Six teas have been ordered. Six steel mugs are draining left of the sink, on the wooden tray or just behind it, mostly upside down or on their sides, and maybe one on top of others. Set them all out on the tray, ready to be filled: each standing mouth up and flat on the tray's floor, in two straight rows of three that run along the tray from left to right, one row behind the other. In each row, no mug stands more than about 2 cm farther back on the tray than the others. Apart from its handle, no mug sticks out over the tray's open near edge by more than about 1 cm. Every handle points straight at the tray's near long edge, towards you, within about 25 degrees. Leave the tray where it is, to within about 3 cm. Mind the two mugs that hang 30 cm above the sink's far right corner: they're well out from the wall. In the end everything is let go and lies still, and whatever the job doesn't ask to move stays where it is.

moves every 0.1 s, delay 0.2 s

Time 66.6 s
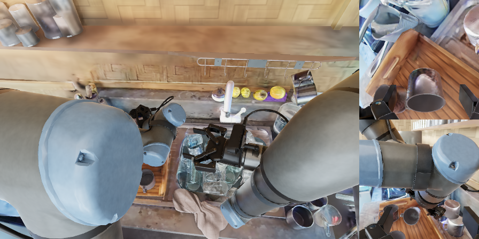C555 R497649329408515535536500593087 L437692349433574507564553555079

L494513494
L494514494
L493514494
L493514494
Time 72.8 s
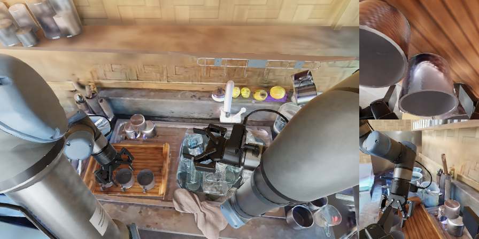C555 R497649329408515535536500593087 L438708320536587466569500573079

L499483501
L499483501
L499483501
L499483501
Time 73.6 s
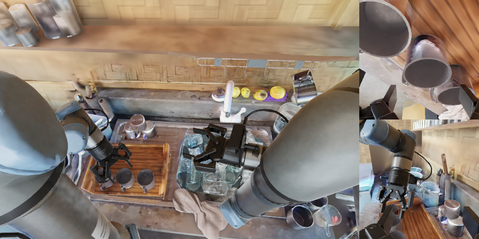C555 R497649329408515535536500593087 L438697320536587466569500573079

L500496501
L500499501
hold
L497501513502502502500
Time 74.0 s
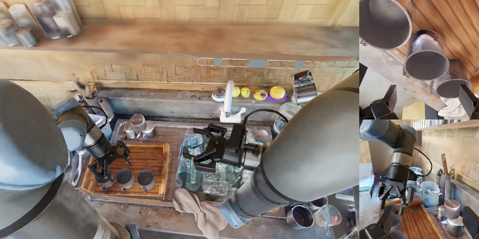C555 R497649329408515535536500593087 L438694320536587466569500573079

L491503548509508509500
L490504593518515516500
L500500630526520521500
L518493641529520520500
L532488626527516517500
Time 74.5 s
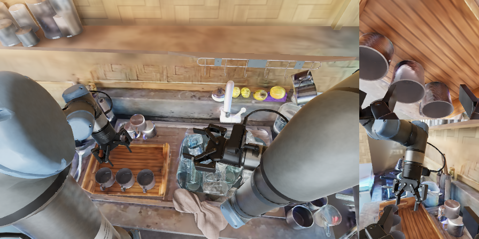C555 R497649329408515535536500593087 L435694341521595476577500564079

L530489586519510511500
L517495539509505505500
L504499510503502501500
hold
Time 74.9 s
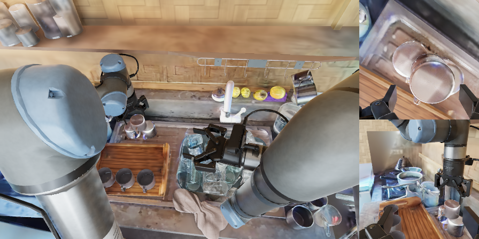C555 R497649329408515535536500593087 L444691382500600503587499549079

hold
hold
hold
L500502500
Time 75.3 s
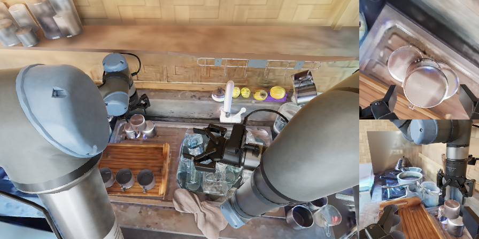C555 R497649329408515535536500593087 L444691383500600504588498548079

L500504499
L500506499
L500507499
L500507499
L500506499
L501505499
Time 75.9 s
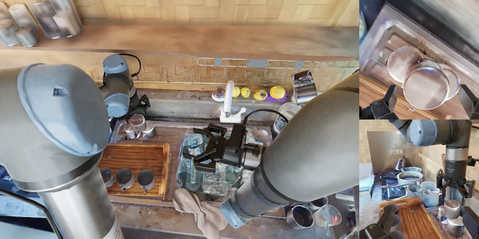C555 R497649329408515535536500593087 L444692383500600505588498548079

L501505500
L501505499
L501505499
L501504499
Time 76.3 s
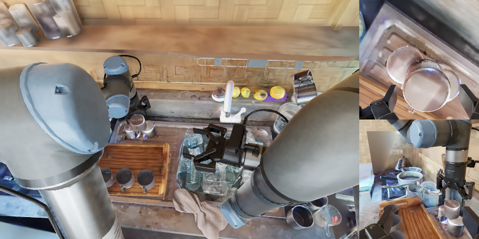C555 R497649329408515535536500593087 L444694383500600505588498548079

L501504499
L501505499
L501505499
L501505499
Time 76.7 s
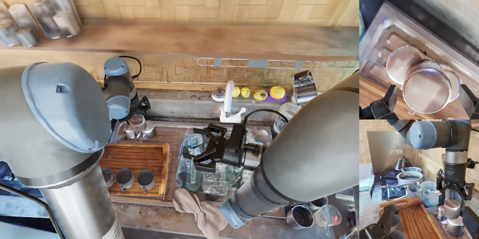C555 R497649329408515535536500593087 L444695383500600505588498548079

L501504499
L501505499
L501504499
L501504499
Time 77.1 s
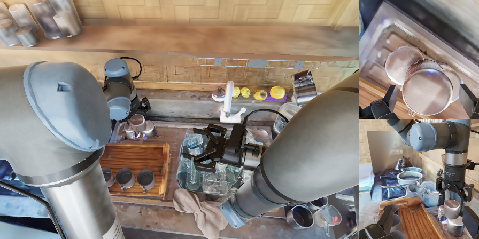C555 R497649329408515535536500593087 L444696382500600505588498548079

L501502499
L501502500
hold
hold
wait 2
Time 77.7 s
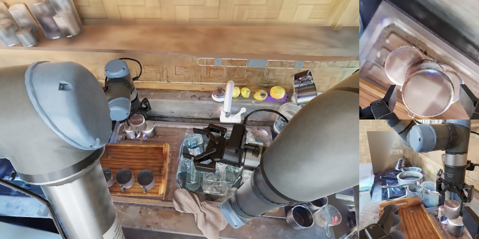C555 R497649329408515535536500593087 L444697382500600505588498548079

hold
R496505502499500499500 L500506500
R492509504 L501512499
R491510504 L501513499
R492509503498500500500 L501509498
R492508503 L500505499
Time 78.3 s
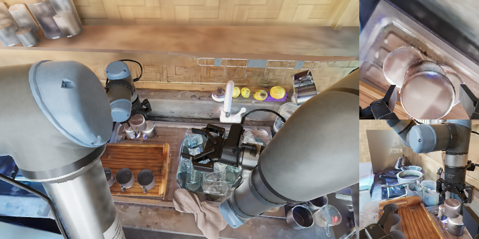C555 R496651329408516535536501593087 L445699382500600505588498548079

R491510504497500499500 L500503499
R491511504
R491511504497501499500 L500500499499500500460
R491510504 L500500499499500500460
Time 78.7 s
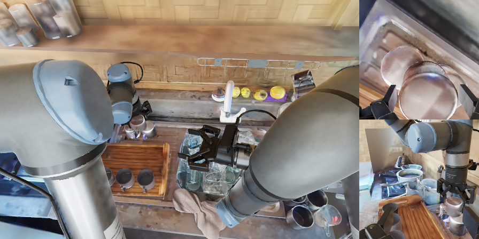C555 R493654331408518535536503593087 L445701382500600505588498548079

R491510504497501499500 L500500500500500500460
R491510504 L499500501500500500471
R491511504 L500494500500500499471
R491510504499500500500 L500488498500501498471
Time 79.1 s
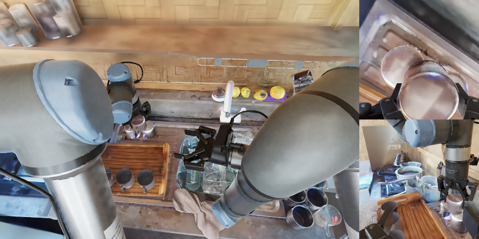C555 R490657332408519535537505593087 L445701382500600504588498548066

R491510504 L500482499501502497490
R491510504498500500500 L499482499501503497490
R491510504 L500483497503507492490
R491510504497500499500 L501483495504512487490
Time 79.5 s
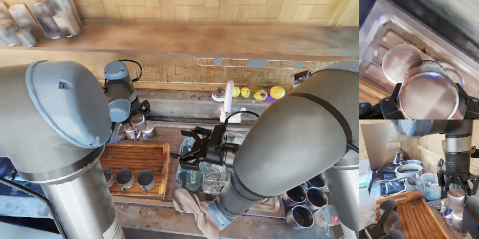C555 R487660334409520535537506593087 L445697381502600504589496546066

R491511504 L502485491505515483490
R491511504497500499500 L503487490505515483490
R491511504 L503491487505515484490
R491510504498501499500 L504492486505515484490
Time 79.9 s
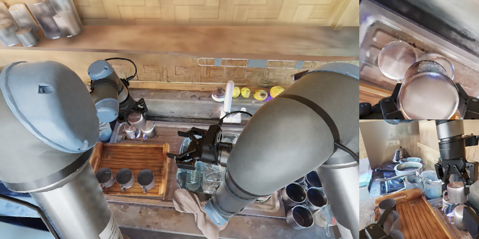C555 R483664335409521535537508592087 L446692379522597507592477530066

R491511504498501498500 L504493485505515484490
R491510503497500498500 L504494485505514483490
R491511504 L503494485505514484490
R491510503498500500500 L503494485505515484490
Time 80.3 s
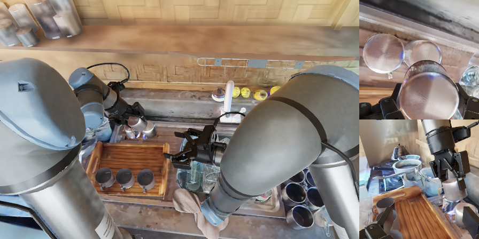C555 R481667337409523535538510592087 L448690374540591507590459513066

R491511504498501499500 L503494485505515484490
R492510503497501499500 L504495485505515483490
R492511504 L503495486504514484490
R491511504498500499500 L503495486505514484490
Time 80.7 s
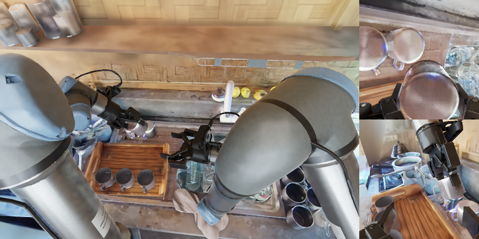C555 R477670338410526535539512591087 L450688368561579502579439492066

R491511504498500499500 L503494486505514484490
R491511504497500499500 L503494486505515483490
R491511503 L503493486505515484490
R491510504498501499500 L502493487505514484490
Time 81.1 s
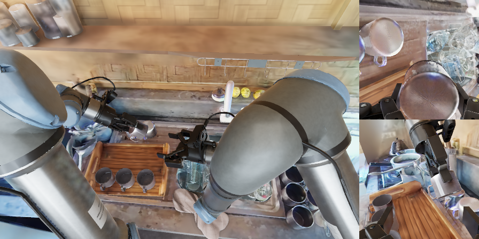C555 R475673340410527534539514591087 L451686363574567495564427477066

R494507502 L501495491503509490490
R495507502498500499500 L501495493503508491490
R495507502 L501495492503509491490
R494508502498500499500 L501494492503510489490
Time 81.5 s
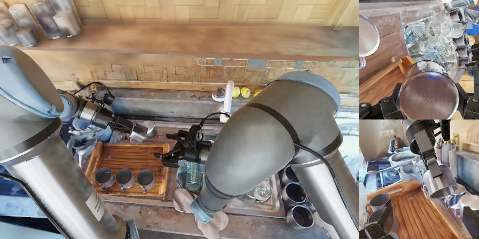C555 R472676341411528535540515590087 L452684359583554486546419465066

R493502503 L501493491503511488490
R490497504498501498500 L502491489504512486490
R487492506 L502489487505515484490
R487490506 L502488487505515483490
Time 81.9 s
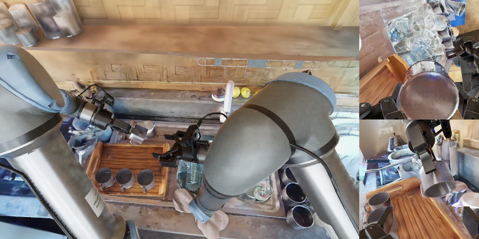C555 R470678342411530534540517590087 L453682355588542477530415457066

R487490506 L502488487505516483490
R487490506 L502488487505515483490
R491494504 L501493492503510489490
R496497501 L500497497501504495490
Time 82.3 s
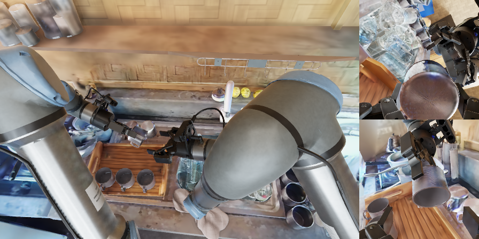C555 R465674344411531534541517590087 L454677350589523460499415448066

hold
hold
hold
R486504507
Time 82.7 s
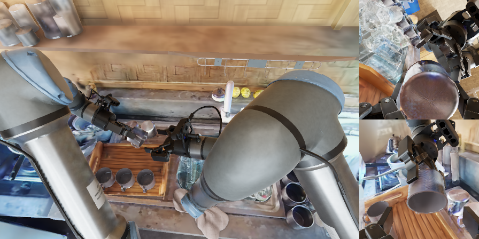C555 R464674345411531534541517590087 L454676349588520457493415447066

R459512518501501502500
R448517523
R465513514
R490506504
R500502499
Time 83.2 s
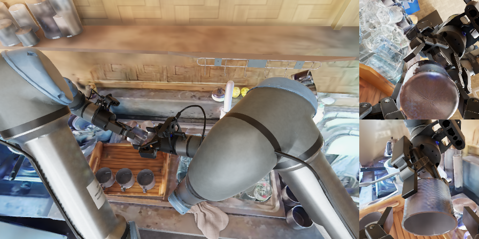C555 R451677350411529535541517590087 L454676349588520457493415447066

R500502499
R500502500
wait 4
R500500500500500500483
R500500500500500500483
R500500500500500500460
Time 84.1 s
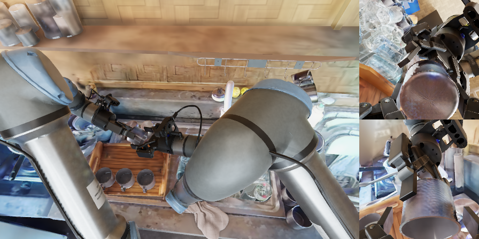C555 R450678350411529535541517590087 L454676349588520457493415447066

R501500500500500500465
R501500500500500500467
R500500499500500500471
R500500499500500500471
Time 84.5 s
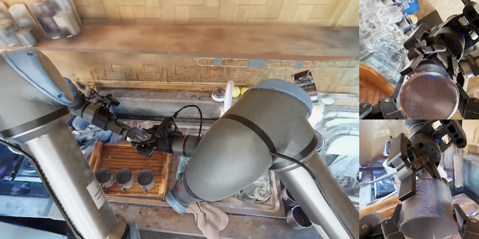C555 R450678351411529535541517590065 L454676349588520457493415447066

R500500499500500500471
L501500500500500500522
L500500500500500500522
R504499497 L495499503500500500522
R508498496 L490498505500500500515
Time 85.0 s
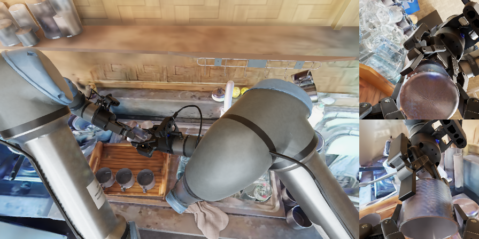C555 R450678351411529535541517590065 L454676349588520457493415447069

R511502495494502495490 L486497507
R510505497489504489490 L486497506
R507508498484506485490 L485497506
R504507498485506485490 L485497505
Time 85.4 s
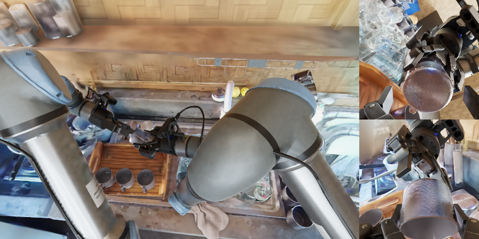C555 R453679349413534535543519588065 L450675351588520457493415447088

R503507499485506485490 L484498503
R503507498485505484490 L484499501
R503507499484505484490 L484501498
R502507499484506485490 L484501497
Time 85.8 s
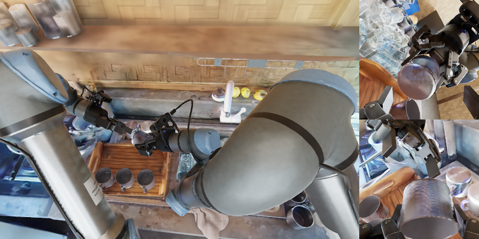C555 R455683348425557532554526580065 L445674353588520457493415447088

R502507500485506486490 L484501495
R502507499486506486490 L484501495
R502506499486505485490 L484502495
R501506499485506485490 L484502496
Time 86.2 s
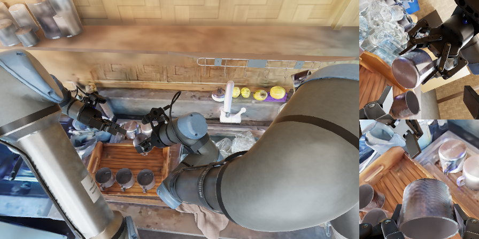C555 R456686347440576523565530570065 L439674352588520457493415447088

R501506499484506485490 L486501497
R502507499484506485490 L489501497
R502507499485505485490 L494501498
R502507499485505485490 L498501499
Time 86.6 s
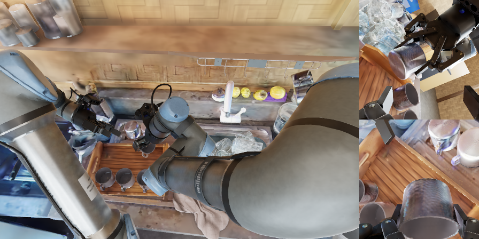C555 R457690347457590510575529559065 L434675350588520457493415447088

R502509498485506485490 L500500500
R502508498485506485490
R502508499485506485490
R502508499485505484490
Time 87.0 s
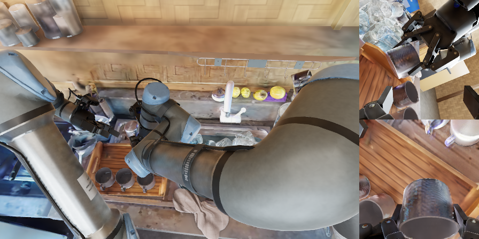C555 R458693346476597494584524549065 L433675350588520457493415447088

R502509499485505485490
R502509499485505485490
R502509499484506485490
R502508499484506484490
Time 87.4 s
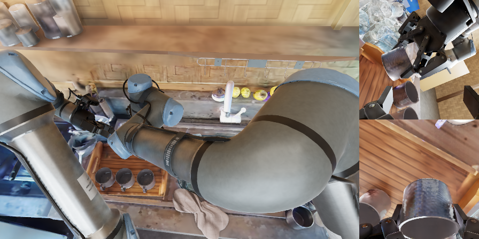C555 R459696345494597476591515539065 L433675350588520457493415447088

R502510499484506485490
R501512499485505485490
R501515500491504491490
R500516500496502496490
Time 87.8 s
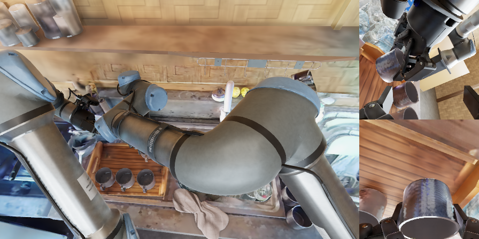C555 R459699345510590457595504530065 L433675350588520457493415447088

R501517500
R500517500
R500516501
R501511500
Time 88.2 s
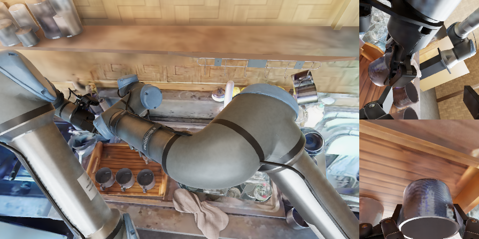C555 R459705344514586452596500528065 L433675350588520457493415447088

R501507500
R501505500
R501504500500500500514
R501502500500499500514
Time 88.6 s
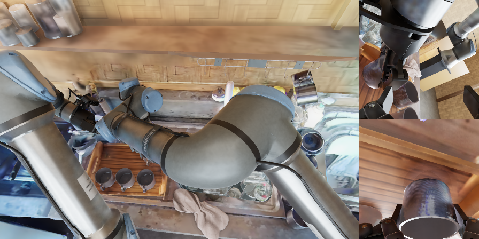C555 R459708344514586452596500528065 L433675350588520457493415447088

R501501500500499500514
R500500501500500500508
R499497501
R499493501
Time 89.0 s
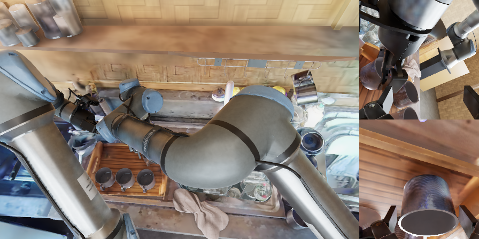C555 R460709344514586452596500528079 L433675350588520457493415447088

R501488500 L495497498
R500483501 L490493497
R500480501 L486490496
R500481501 L486489497
